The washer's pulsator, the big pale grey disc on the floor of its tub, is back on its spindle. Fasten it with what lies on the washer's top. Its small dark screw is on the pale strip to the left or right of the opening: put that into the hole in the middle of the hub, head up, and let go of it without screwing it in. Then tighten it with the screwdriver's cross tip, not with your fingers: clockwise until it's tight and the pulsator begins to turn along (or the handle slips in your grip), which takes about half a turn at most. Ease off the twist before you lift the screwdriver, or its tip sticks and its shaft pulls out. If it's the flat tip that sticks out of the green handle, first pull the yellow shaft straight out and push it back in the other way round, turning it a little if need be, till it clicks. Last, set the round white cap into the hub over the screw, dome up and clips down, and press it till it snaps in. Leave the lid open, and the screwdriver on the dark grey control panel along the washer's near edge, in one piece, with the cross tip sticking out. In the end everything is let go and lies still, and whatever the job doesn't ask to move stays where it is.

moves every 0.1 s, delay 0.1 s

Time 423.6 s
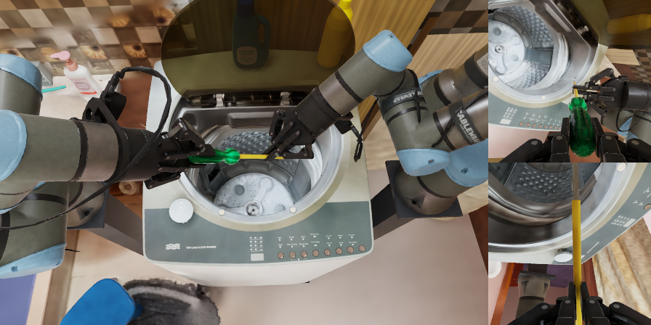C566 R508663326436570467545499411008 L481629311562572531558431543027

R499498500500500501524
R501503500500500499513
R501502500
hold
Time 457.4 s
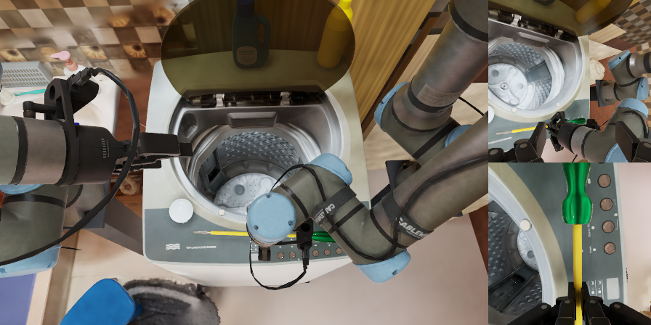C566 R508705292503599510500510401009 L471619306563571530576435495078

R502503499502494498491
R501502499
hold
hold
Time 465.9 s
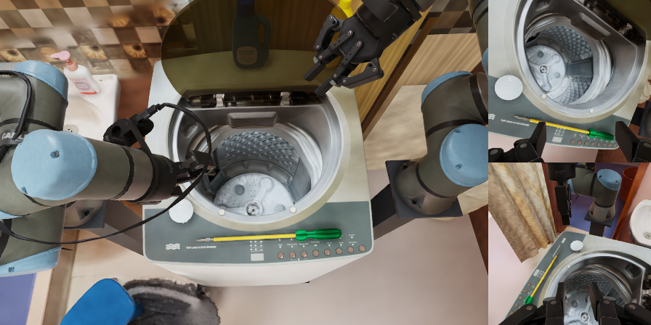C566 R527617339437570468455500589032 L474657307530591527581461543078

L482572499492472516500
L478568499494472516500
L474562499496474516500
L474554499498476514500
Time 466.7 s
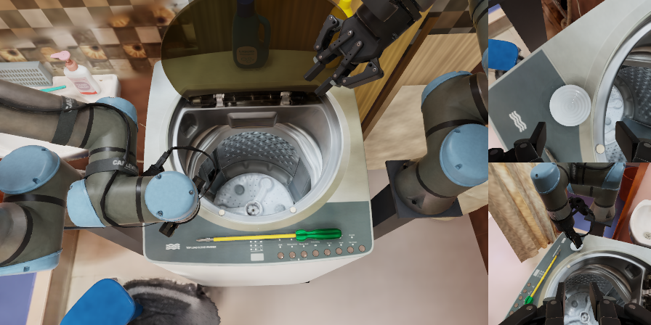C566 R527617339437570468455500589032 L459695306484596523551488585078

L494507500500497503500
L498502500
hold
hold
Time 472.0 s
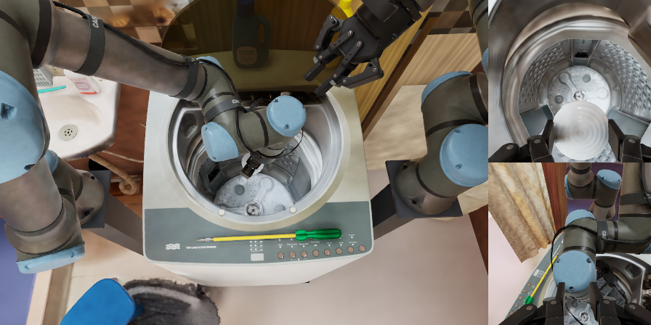C566 R527617339437570468455500589032 L504716343478597514556501583060

L521600507504502503490
L513597504504502503490
L505586501503502503490
L501568499502501502490
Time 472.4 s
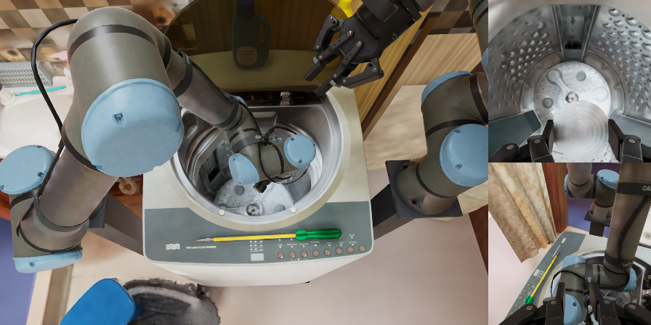C566 R527617339437570468455500589032 L510751345475595519559499581060

L498544498
L499520499
L500505500
hold
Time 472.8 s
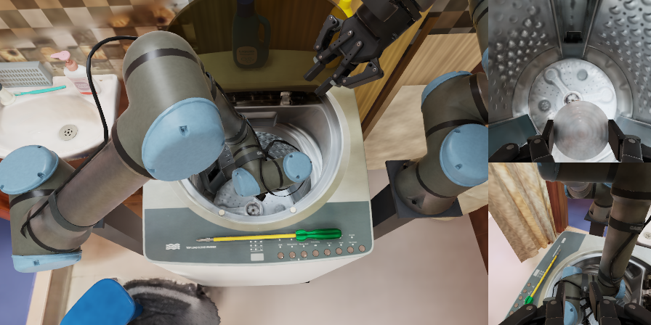C566 R527617339437570468455500589032 L510762344475595520559499581060

hold
hold
L501506501
L505523504
L510547508499498499490
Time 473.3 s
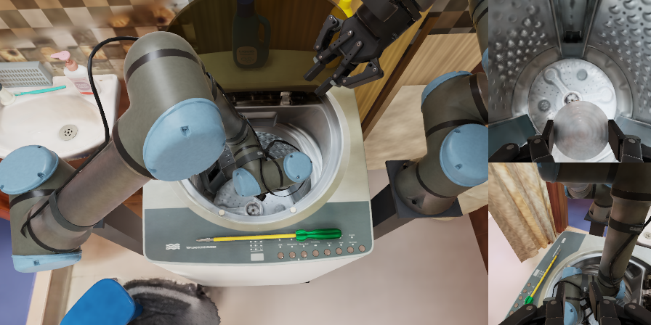C566 R527617339437570468455500589032 L511765345474595520559499581060

L511572512498496498490
L508591513497495497490
L501605512498495497490
L493612508498495497490
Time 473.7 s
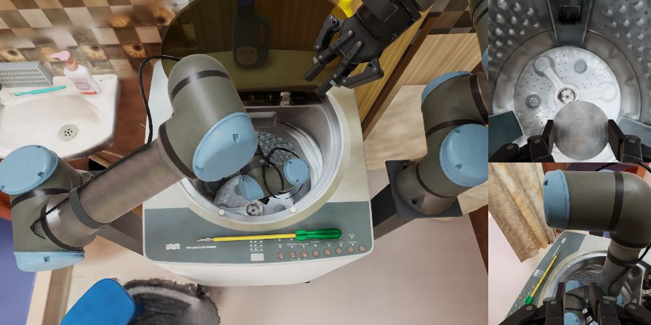C566 R527617339437570468455500589032 L514796349477596516554499584060

L484612504498495497490
L477604500497495497490
L474590497497495497490
L476570496498496498490
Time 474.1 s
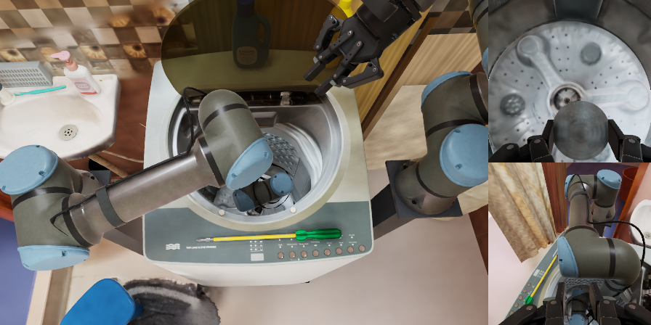C566 R527617339437570468455500589032 L507834350479597512549500587060

L483544496
L492519498
L498504500
hold
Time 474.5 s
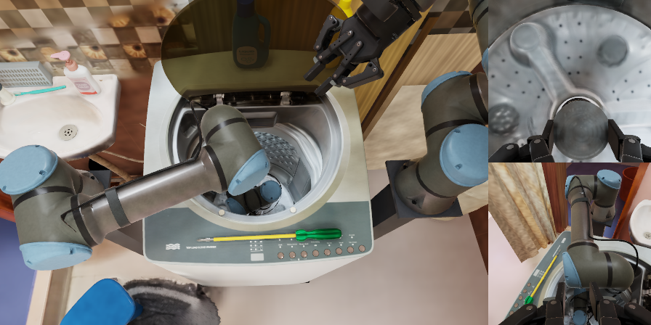C566 R527617339437570468455500589032 L502845349480597511547500588060

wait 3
L500504500
L500508500
L500510500
L500509500
L499507500
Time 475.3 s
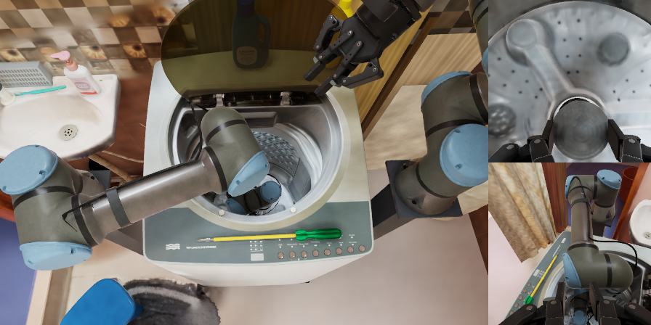C566 R527617339437570468455500589032 L503848349480597511547500588060

L499506499
L499505499
L499505499
L499503499500500500514
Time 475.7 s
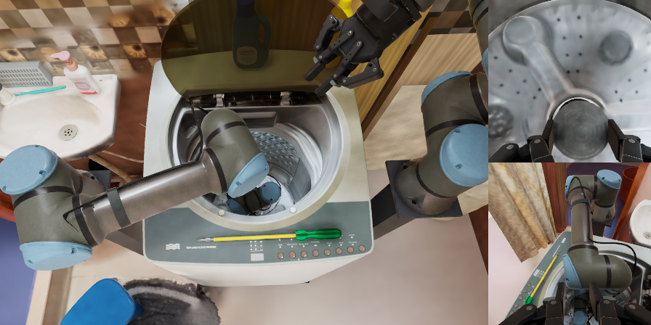C566 R527617339437570468455500589032 L502850349480597511547500588060

L499501500500500500512
L500500500500500500512
L500500500500500500509
hold
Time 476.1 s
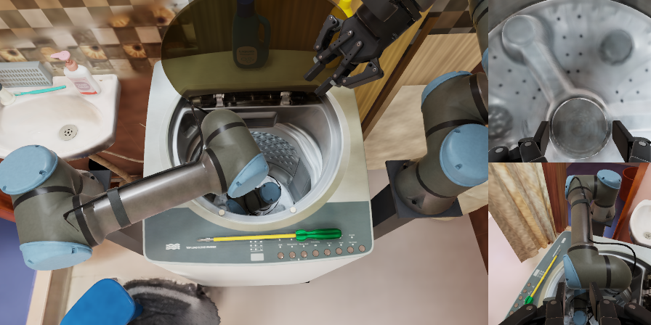C566 R527617339437570468455500589032 L502850349480597511547500588072

hold
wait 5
L498495501
L496489502
L495484503
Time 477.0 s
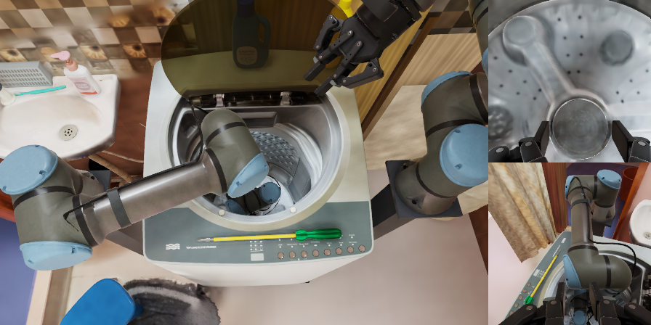C566 R527617339437570468455500589032 L501849349480597511547500588072

L497483505
L497487504
L499493503500500500460
L501497501500500500460
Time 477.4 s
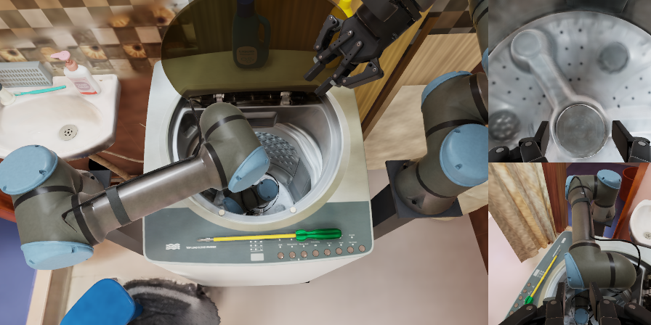C566 R527617339437570468455500589032 L500845350480597511547500588072

L502498501500500500460
L502498501500500500460
L502499501500500500463
L502499501500500500470
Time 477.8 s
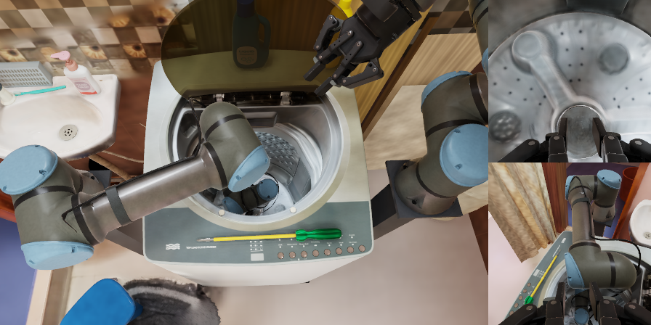C566 R527617339437570468455500589032 L500844350480597510547501588018

L502499501500500499484
hold
hold
hold
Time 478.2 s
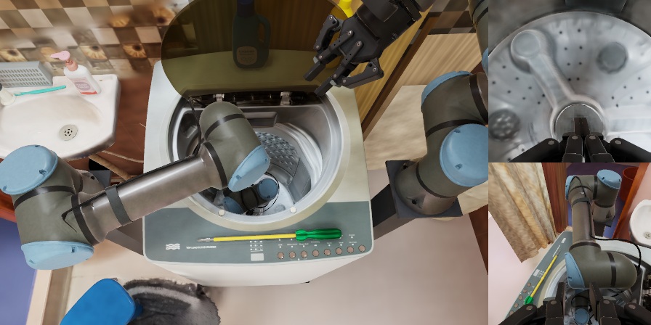C566 R527617339437571468455500589032 L500844350481598510547500588002

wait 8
L500501500
L500503500
L500504500
L499505500
L498505500
L498505499
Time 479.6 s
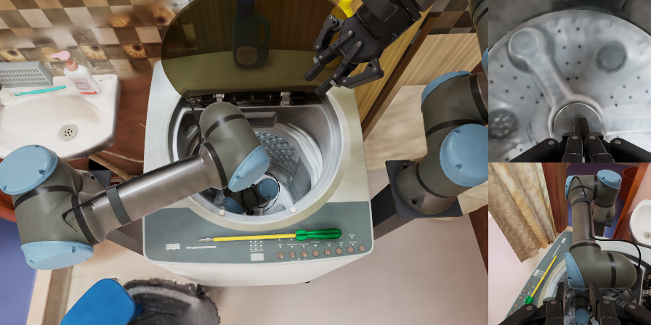C566 R527617339437571468455500589032 L501845351481598511547500588002

L498505499
L498505499
L498504499
L497504499
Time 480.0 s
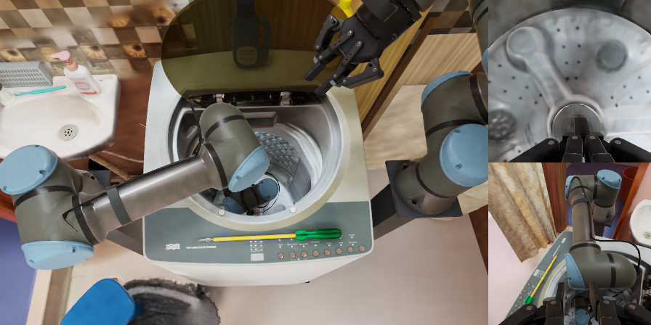C566 R527617339437571468455500589032 L501846351481598511547500588002

L497504499
L498504499
L499503499
L498504499
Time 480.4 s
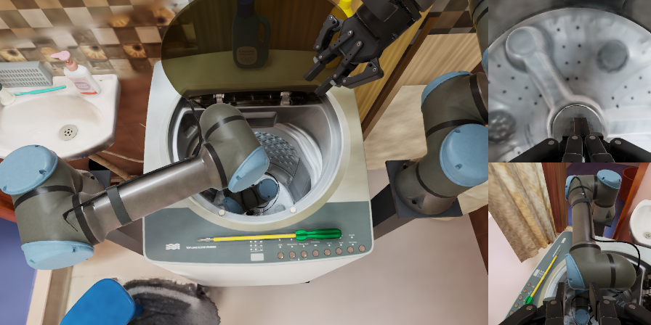C566 R527617339437571468455500589032 L501846351481598511547500588002

L498504498
L498504498
L498503499
L498504499
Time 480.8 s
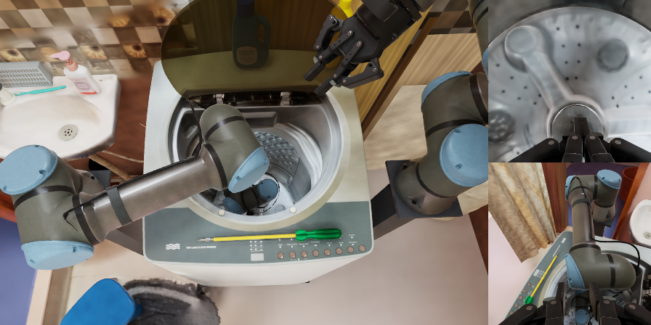C566 R527617339437571468455500589032 L501847351481598511547500588002

L498504499
L498504498
L497503498
L498502498
L498502499
L498502499
L498502499
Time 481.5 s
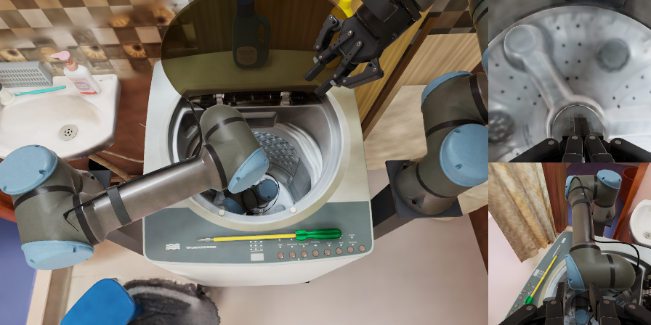C566 R527617339437571468455500589032 L500848350481598510547500588002

hold
hold
hold
hold
L500494500500500500540
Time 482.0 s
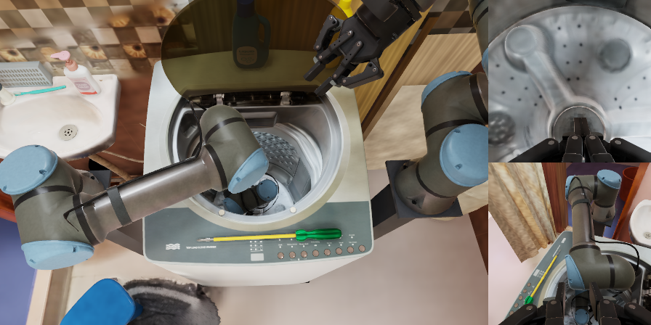C566 R527617339437571468455500589032 L500848350481598510547500588002

L500488500500500500540
L501482500500500500540
L503481501500500500540
L502487501500500500540
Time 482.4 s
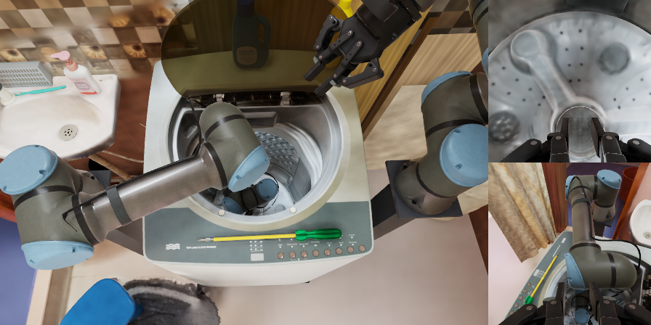C566 R527617339437571468455500589032 L500844350480597510547500588041

L502494501500500500540
L501498501501500500533
L502498501501500500520
L501498501500500500507
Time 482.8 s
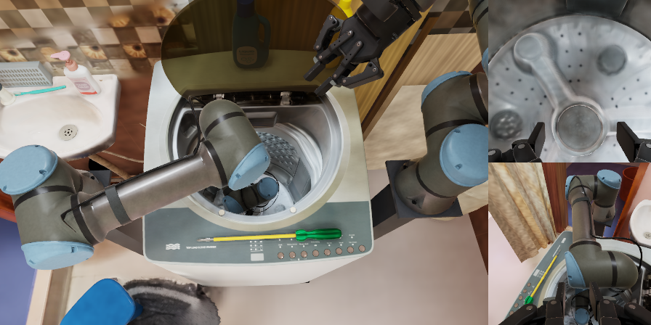C566 R527617339437571468455500589032 L500842350480597511547500588087

L502499501
L502499501
hold
hold
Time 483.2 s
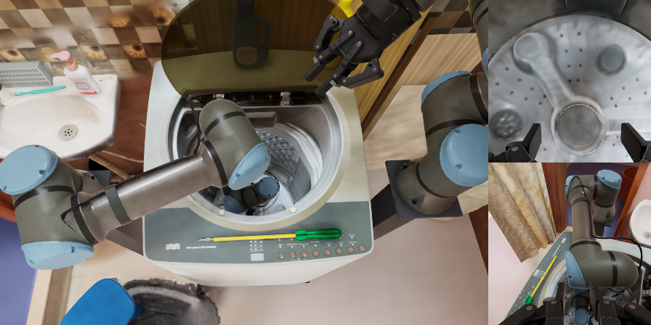C566 R527617339437571468455500589032 L500842350480597510547501588088

L503493501
L510476502501501500500
L519452503502502501500
L525428502502504502500
L526410500502505503500
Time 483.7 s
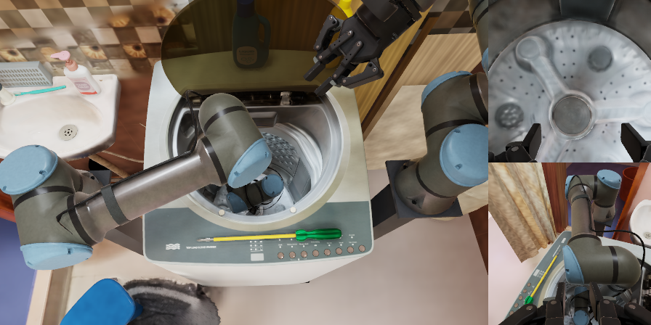C566 R527617339437571468455500589032 L506827351479597512549500587088

L523398496502505503500
L516392492502505503500
L508393489502505503500
L500401487503505503500
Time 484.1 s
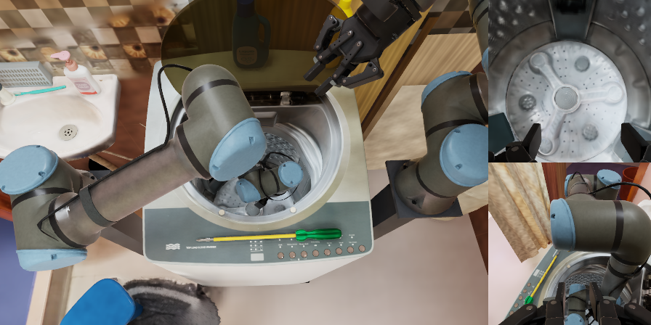C566 R527617339437571468455500589032 L512789349476596516555500584088

L494416486503505502500
L491436487502504502500
L493461492
L497483496
